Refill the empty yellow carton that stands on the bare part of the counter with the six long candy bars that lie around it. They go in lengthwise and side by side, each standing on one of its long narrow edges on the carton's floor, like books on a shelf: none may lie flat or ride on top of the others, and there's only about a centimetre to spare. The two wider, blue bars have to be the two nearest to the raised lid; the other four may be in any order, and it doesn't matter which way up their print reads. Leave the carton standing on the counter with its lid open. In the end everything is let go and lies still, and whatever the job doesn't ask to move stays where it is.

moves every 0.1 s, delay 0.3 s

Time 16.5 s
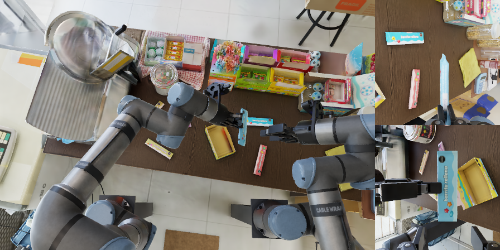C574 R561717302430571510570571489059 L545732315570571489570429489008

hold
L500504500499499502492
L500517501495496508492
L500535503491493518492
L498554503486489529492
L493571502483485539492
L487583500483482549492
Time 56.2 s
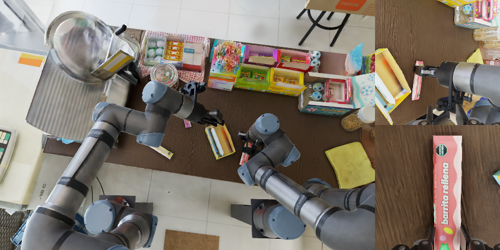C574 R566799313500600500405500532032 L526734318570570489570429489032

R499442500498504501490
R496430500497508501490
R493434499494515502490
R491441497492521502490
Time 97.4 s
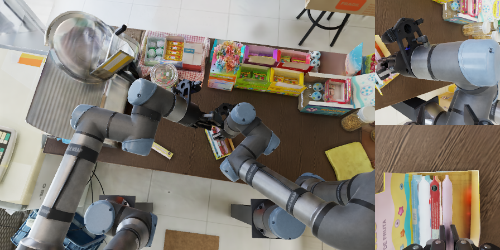C574 R533787316488599496594513533010 L521711308570571489570429490050

R494505498
R495503498500500499514
R497502499500500499506
R498501499500500499506
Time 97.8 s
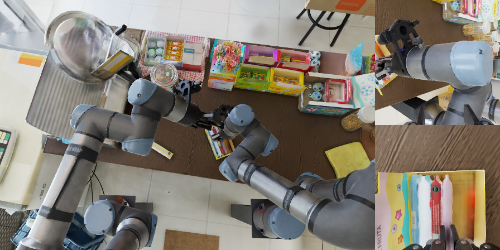C574 R532789315488599496594513533010 L521711308570571489570429490050

R499500500500500500506
hold
hold
hold
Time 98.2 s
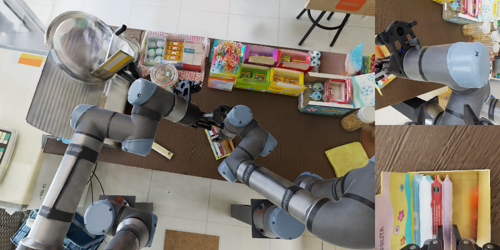C574 R532790315489599496594512533016 L521711308570571489570429490050

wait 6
R500493500
R500486500
R502465500501500499517
R504445501501500498517
R507429502501502499517
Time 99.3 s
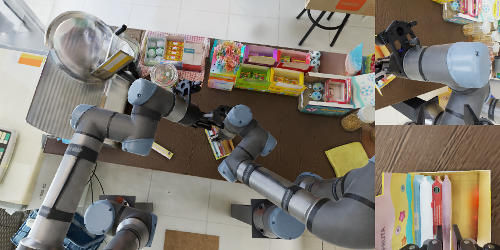C574 R531790315488599496594512533015 L521711308570571489570429490050

R508419502502503499517
R509424501501507506507
R510431500500511513500
R509441500499514519500
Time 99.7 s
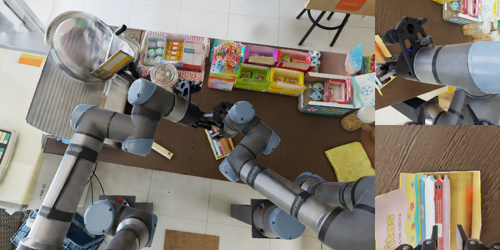C574 R532779315489599496594511533029 L521711308570571489570429490050

R508448499498516523500
R508453499498517525500
R508455500498517526500
R508458500498517526500
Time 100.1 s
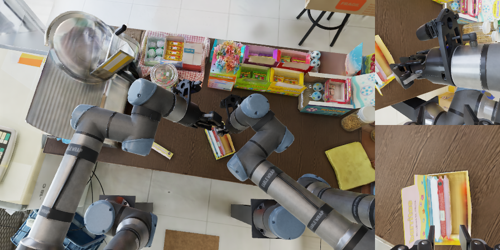C574 R534762315481598497595519525033 L521711308570571489570429490050

R508458500497517527500
R508458500497518527500
R508458500497518527500
R508458500497518527500
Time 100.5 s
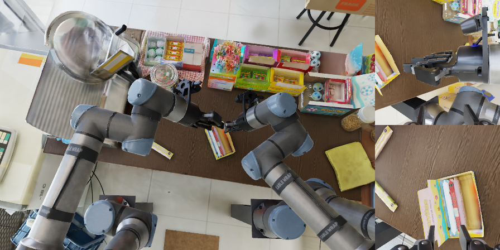C574 R536750316460592500591540511033 L521711308570571489570429490050

R509458499498517527500
R507469499498513520500
R505479499499509514500
R503488499499505508500
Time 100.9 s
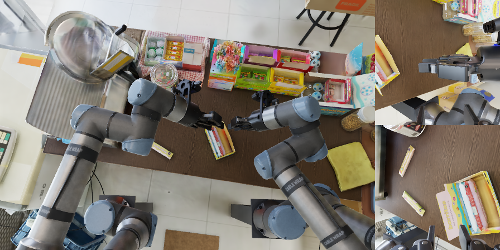C574 R538739316438579506578562495033 L521711308570571489570429490050

R501494499500502504500
R501498499
hold
hold
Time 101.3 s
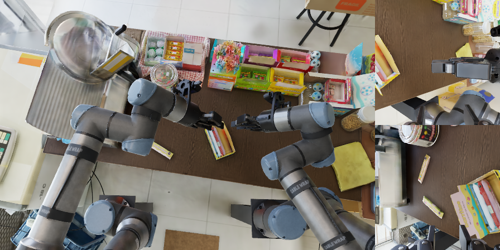C574 R539734316431571510571570490033 L521711308570571489570429490050

hold
L498504500499500501500
L495515502497497503500
L490532504494493507500
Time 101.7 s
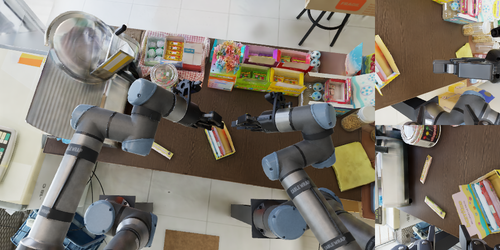C574 R539734316430570511570571490033 L521711308570571489570429490050

L483553506490488512500
L475573507487482517500
L467590507485477522500
L458603505483472526500
L451613501483468529500
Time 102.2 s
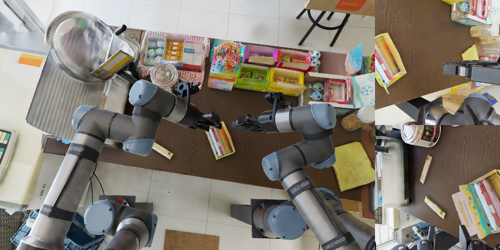C574 R539734316430570511570571490033 L519717309567574490574433496050

L443617497483464531500
L437618493485461532500
L450590493489469524500
L447586489491469524500
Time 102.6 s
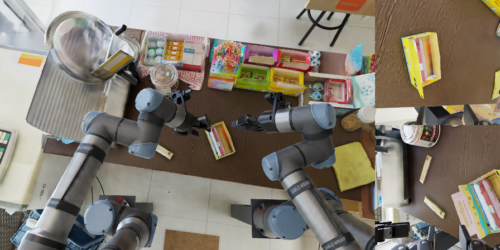C574 R539734316430571511570571490033 L510740310552585492584450522050

L445581485493468524500
L439581482494466525500
L437578479496465526500
L438570478498466524500
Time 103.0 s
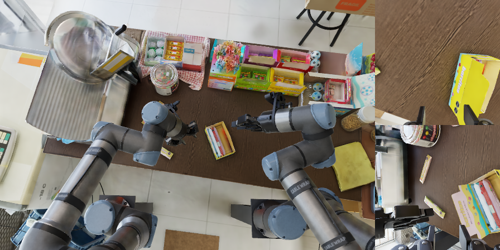C574 R539734316430571511570571490033 L496765309533594495582474550050

L444559478499470522500
L453547480500475518500
L465533484501482513500
L478521489501489508500
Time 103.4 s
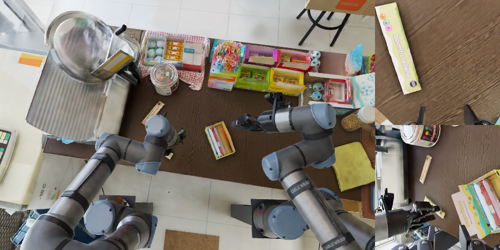C574 R539734316430571511570571490033 L482783305514599498568492573050

L487512493500494505500
L494507496500497502500
L497504498
L499502498
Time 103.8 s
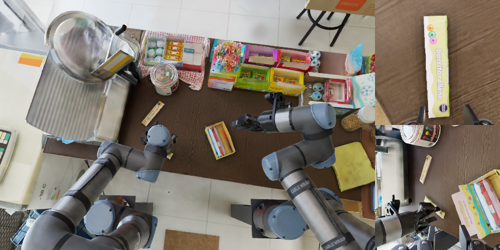C574 R539734316430571511570571490033 L472792301502600500555499583050

L499502499
hold
hold
hold
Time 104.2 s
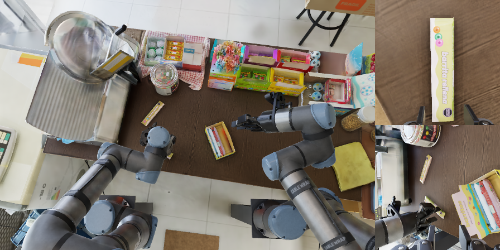C574 R539734316430571511570571490033 L471793301501600500554500584050

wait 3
L499504501
L498508501
L497512502500499500500
L496515502
L497512502
L498509501
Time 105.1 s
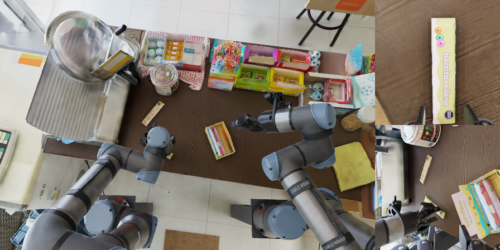C574 R539734316430571511570571490033 L471795301500600500554500584050

L499505501500499500460
L500502500500500500460
L500501500500500500460
hold
